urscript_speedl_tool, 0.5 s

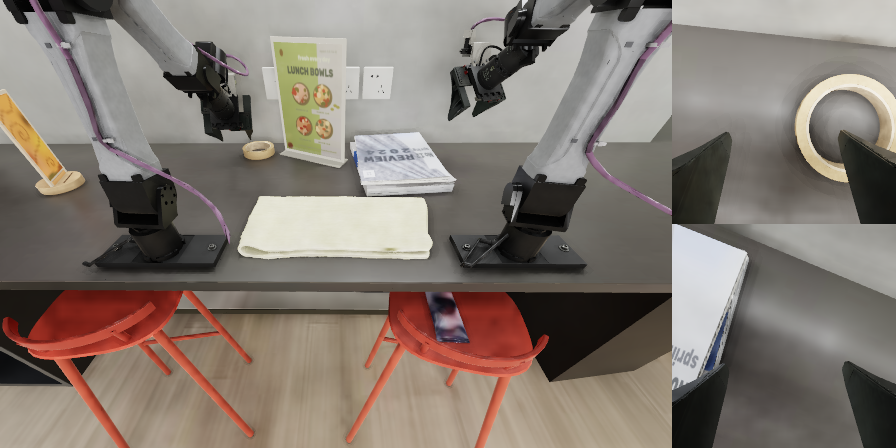R 353 209 740, -28 70 66, 92 0 39, 87. L -307 278 763, -9 64 76, 99 -1 12, 81. Camera 343, 0 64 77, 100 0 0

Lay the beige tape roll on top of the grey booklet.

speedl(in_tool([0.000, 0.000, 0.000, 0.00, 0.00, 0.00]), a=5) # right
rq_move(0) # right
speedl(in_tool([0.007, -0.016, 0.012, 0.05, 0.01, 0.02]), a=5) # left
rq_move(20) # left
